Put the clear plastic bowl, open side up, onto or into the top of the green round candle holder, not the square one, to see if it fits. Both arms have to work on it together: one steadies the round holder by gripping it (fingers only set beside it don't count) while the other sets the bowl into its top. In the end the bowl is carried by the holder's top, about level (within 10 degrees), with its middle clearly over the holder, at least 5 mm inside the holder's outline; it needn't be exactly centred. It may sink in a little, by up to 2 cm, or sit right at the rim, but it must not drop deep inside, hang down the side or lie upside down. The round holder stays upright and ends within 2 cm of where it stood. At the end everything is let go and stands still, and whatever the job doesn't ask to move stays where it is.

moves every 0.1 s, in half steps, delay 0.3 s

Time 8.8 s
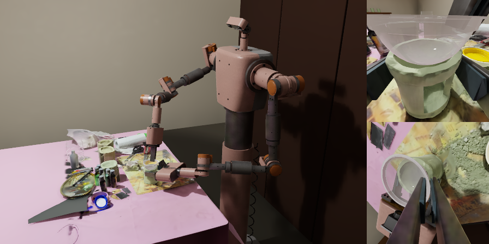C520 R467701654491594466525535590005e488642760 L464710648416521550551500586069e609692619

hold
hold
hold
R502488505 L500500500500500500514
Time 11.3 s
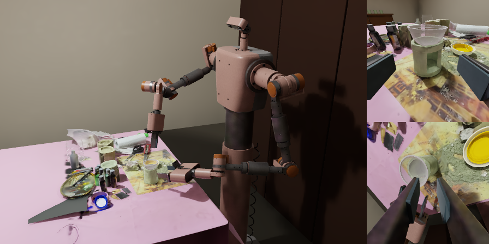C520 R468685661491594466525535590021e488644762 L480706638416521549551500586078e625690612

hold
hold
hold
hold
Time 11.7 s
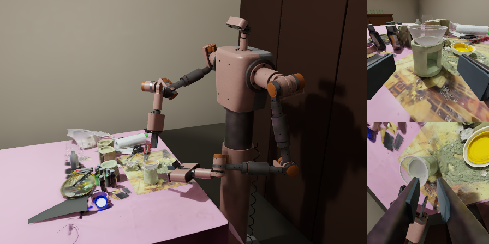C520 R468685661491594466525535590021e488644762 L480706638416521549551500586078e625690612

done
